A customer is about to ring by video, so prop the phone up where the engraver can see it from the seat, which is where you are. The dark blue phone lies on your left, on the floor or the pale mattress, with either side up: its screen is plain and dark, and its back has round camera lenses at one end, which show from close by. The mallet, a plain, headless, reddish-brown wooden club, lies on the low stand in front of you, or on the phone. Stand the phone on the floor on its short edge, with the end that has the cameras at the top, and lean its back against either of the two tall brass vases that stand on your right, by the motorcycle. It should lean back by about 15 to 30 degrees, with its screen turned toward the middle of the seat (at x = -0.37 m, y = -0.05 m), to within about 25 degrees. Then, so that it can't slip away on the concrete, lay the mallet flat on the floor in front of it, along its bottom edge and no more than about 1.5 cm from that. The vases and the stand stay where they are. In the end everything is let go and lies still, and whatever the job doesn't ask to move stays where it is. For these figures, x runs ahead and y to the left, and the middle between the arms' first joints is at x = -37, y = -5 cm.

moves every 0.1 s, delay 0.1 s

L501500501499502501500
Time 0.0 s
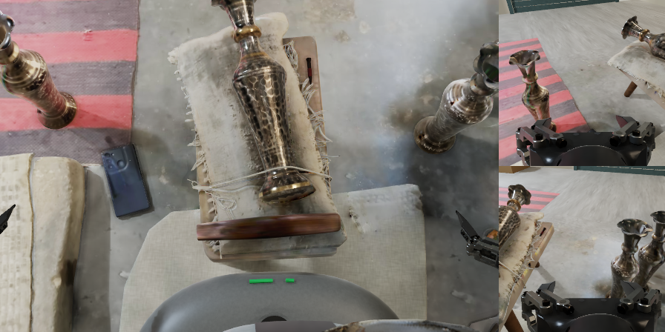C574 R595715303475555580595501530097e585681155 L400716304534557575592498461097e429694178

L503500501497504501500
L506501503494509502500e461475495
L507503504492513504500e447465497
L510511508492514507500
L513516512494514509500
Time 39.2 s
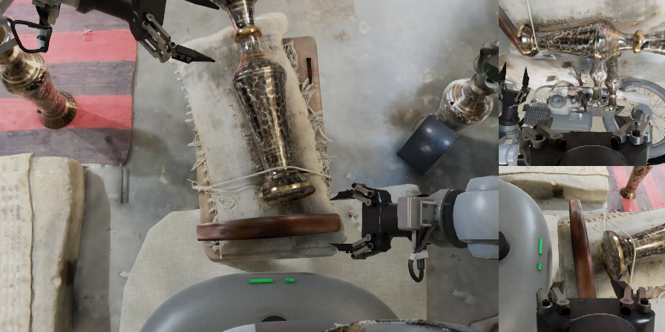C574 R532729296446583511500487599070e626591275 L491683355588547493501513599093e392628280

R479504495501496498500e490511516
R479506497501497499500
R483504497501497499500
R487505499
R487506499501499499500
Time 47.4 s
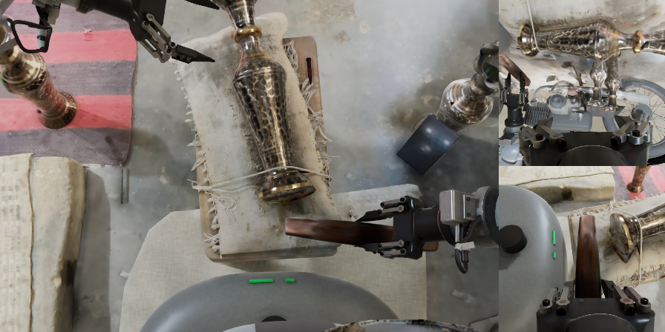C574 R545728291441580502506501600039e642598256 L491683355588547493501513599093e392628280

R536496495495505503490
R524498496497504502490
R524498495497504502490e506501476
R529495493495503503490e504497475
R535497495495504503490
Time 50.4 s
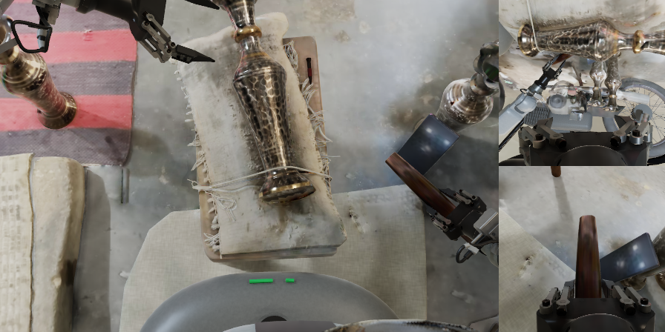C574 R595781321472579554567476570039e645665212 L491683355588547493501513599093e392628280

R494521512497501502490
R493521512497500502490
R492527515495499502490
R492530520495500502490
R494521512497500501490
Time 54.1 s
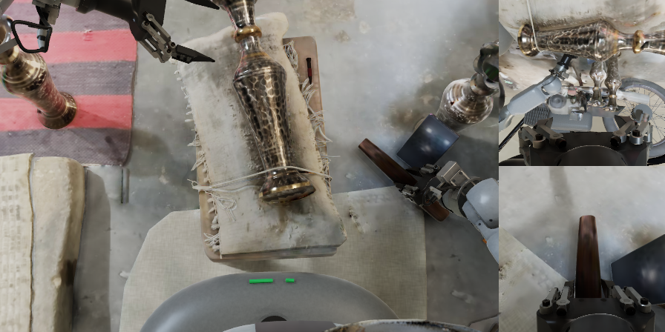C574 R588811339467586540568492573039e625692233 L491683355588547493501513599093e392628280

R500503503
R500502503
R500502504
R500503506
R499502504
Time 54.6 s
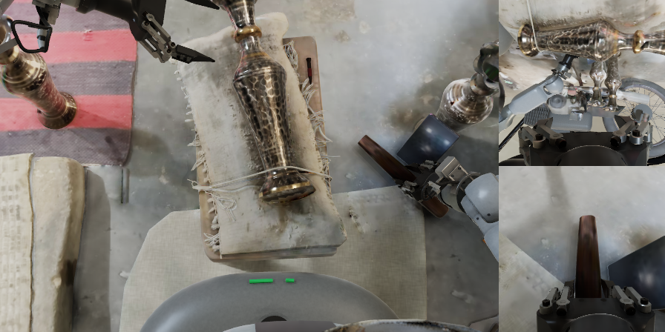C574 R588812341468586540568492573039e624693235 L491683355588547493501513599093e392628280

R500502503
R500503504
R500503506
R499502503
R500502503
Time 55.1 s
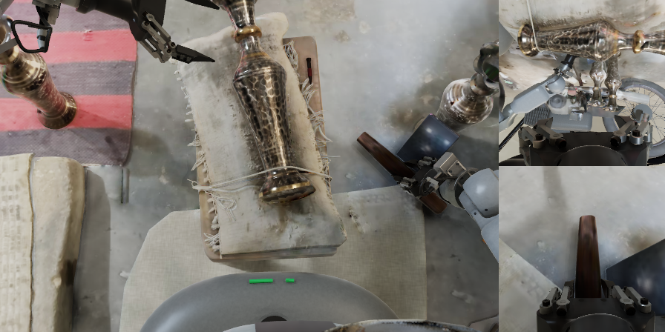C574 R588813343468586540568492573039e622694238 L491683355588547493501513599093e392628280

R500503504
R500503505
R499504504
R500506502500499500490
R500506500
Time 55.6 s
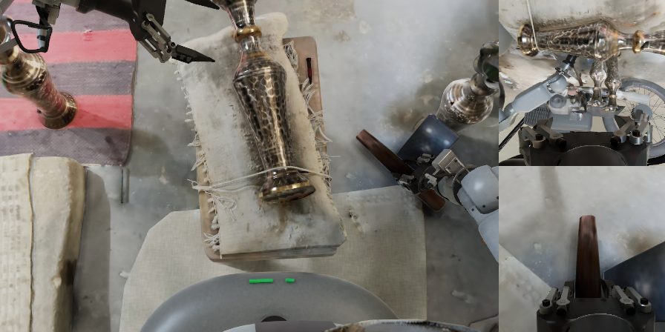C574 R587814345467586540568492573039e621695240 L491683355588547493501513599093e392628280

R501506499
R500506500
R500506501
R500500500
R500500500
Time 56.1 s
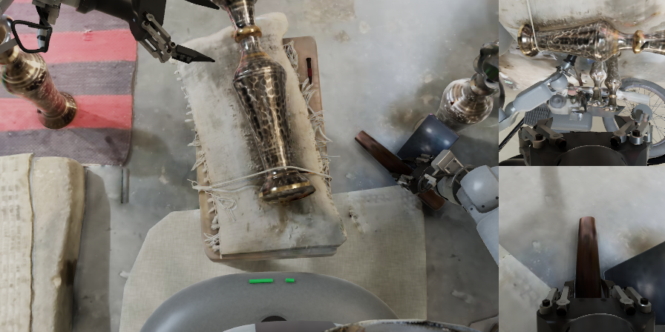C574 R588816345467586540568492573039e620696241 L491683355588547493501513599093e392628280

hold
hold
hold
R501500500500500500514
R501501500500500500508
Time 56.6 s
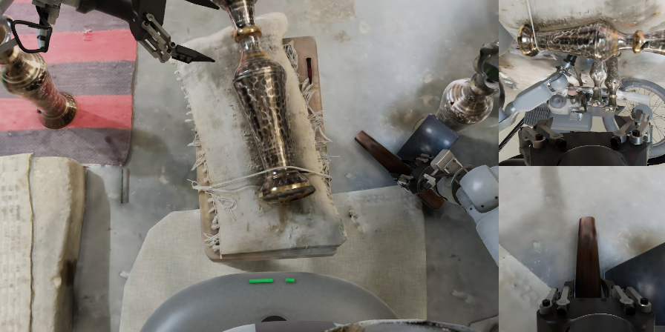C574 R587816345467586540568492573039e620696241 L491683355588547493501513599093e392628280

R500501500500500500506
hold
hold
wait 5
R500496499
R500492499
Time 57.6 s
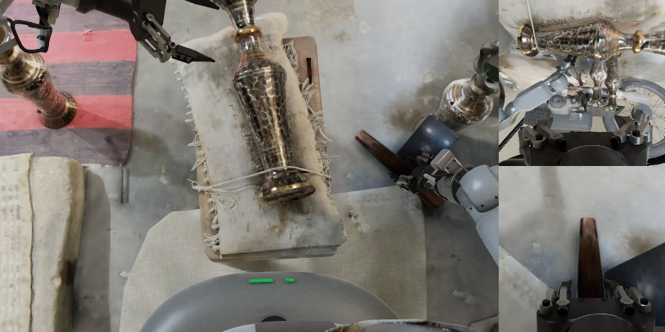C574 R587816345467586540568492573047e620695241 L491683355588547493501513599093e392628280

R501482499
R501473498
R507464493501500500511
R511458488501500500511
R518456484501500500511
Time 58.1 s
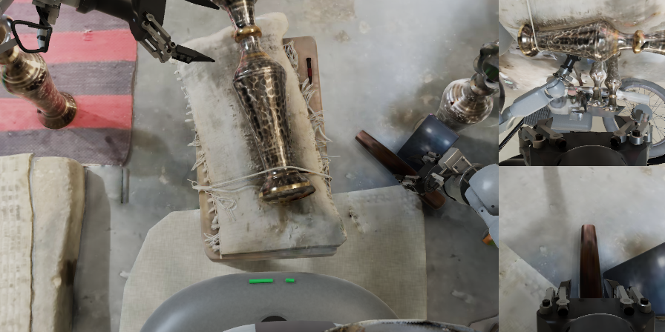C574 R589805342467586539568493573052e627690235 L491683355588547493501513599093e392628280

R520454483501499500505
R517466487
R511476493e512485487
R503489496
R501495500
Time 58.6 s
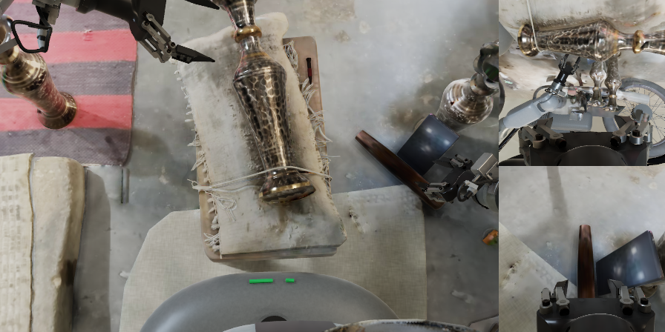C574 R596789335467586539567492573060e637680226 L491683355588547493501513599093e392628280

R500498501
hold
hold
hold
hold
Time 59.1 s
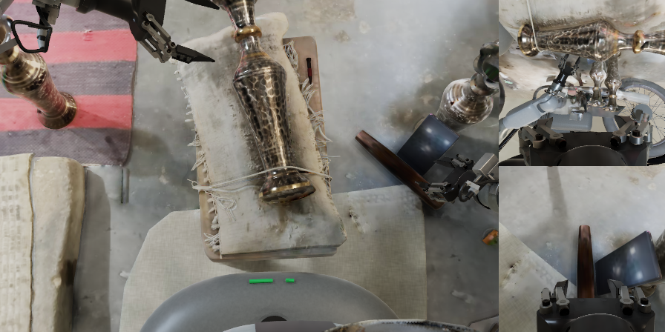C574 R596789335467586540567492573060e637680225 L491683355588547493501513599093e392628280

hold
hold
hold
hold
hold
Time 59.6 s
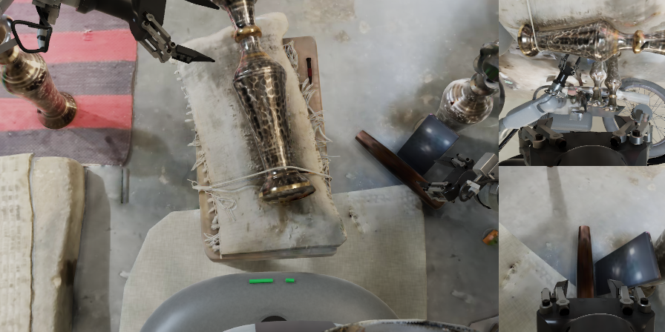C574 R596789335467586540567492574060e637680225 L491683355588547493501513599093e392628280

hold
hold
hold
hold
hold
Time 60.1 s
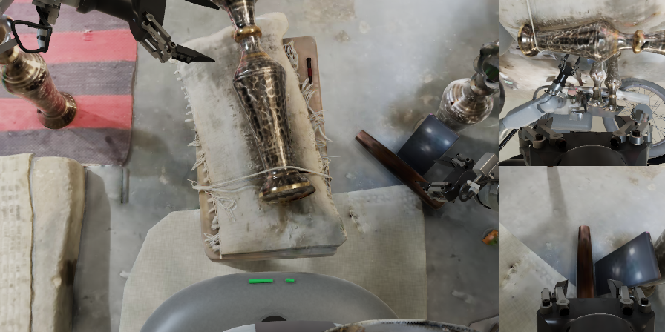C574 R596789335467586540567492574060e637680225 L491683355588547493501513599093e392628280

done
